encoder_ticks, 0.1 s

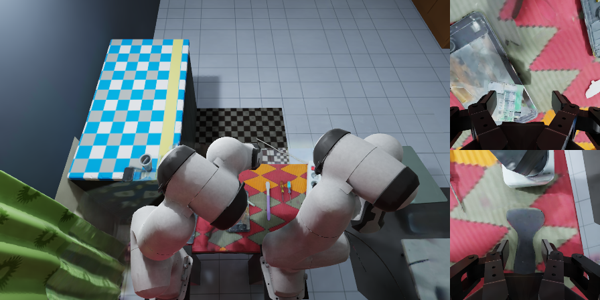R joints 2 13 -54 -159 -141 197 63, 177 -376 42, 0 0 -100, -28 -96 0, 42. L joints -80 24 45 -138 144 209 -22, 247 1 56, 1 0 -100, 47 88 0, 70. Camera -118 20 1156, 49 -2 -87, -1 -100 1
2076,2199,1432,241,443,4290,2764,42,1142,2326,2562,480,3684,4428,1802,70

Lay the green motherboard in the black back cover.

2076,2199,1432,241,443,4290,2764,42,1152,2371,2533,541,3668,4457,1811,70
